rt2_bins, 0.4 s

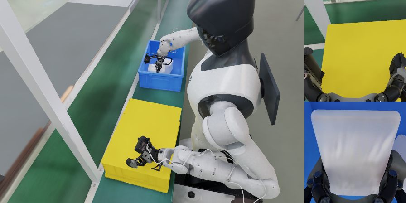R 370 -538 94, 24 3 -97, 13 -99 0, 95. L 353 246 215, 95 -13 -27, -14 -99 1, 120. Camera 176 645 1042, 13 -66 -74, -98 -19 0

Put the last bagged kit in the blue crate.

0 129 128 116 128 128 128 0 128 128 128 128 128 128 0
